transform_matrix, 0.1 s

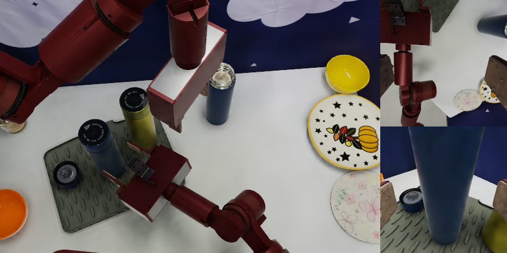R 360 148 155, 48 84 -26, 87 -49 1, 74. L 390 0 376, 0 0 -100, 89 -45 0, 74. Camera 80 -32 962, 42 4 -91, 9 -100 0
right matrix: 0.124 0.870 0.476 0.360 0.231 -0.492 0.839 0.148 0.965 0.006 -0.262 0.155; gripper: 0.074
left matrix: 0.451 0.893 -0.001 0.390 0.893 -0.451 0.001 0.000 0.001 -0.002 -1.000 0.376; gripper: 0.074

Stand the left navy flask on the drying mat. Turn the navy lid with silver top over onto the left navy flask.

right matrix: 0.126 0.869 0.479 0.360 0.233 -0.495 0.837 0.146 0.964 0.006 -0.265 0.156
left matrix: 0.451 0.893 -0.003 0.390 0.893 -0.451 0.002 0.001 0.000 -0.003 -1.000 0.376
